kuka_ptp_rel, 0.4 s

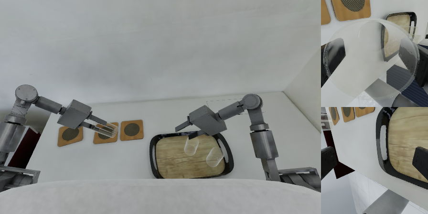R joints 130 -80 -99 -80 61 104 26, 446 -121 228, 0 71 -71, -1 -71 -71, 94. L joints -111 -74 100 -96 -65 98 -25, 497 303 214, 1 -72 -70, 0 -70 72, 66. Torso joints 344. Base. Head 0 50. Camera 60 -2 871, 65 -1 -76, -1 -100 0

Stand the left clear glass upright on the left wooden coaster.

R: PTP_REL {A1 8.16, A2 -0.85, A3 -9.28, A4 -1.95, A5 -11.32, A6 8.83, A7 8.03}
R: GRIP(94.0)
L: PTP_REL {A1 -6.13, A2 5.18, A3 5.13, A4 4.99, A5 10.65, A6 4.35, A7 1.68}
L: GRIP(59.5)
SET_base({forward 0.0, left 0.0, turn_left -0.05})
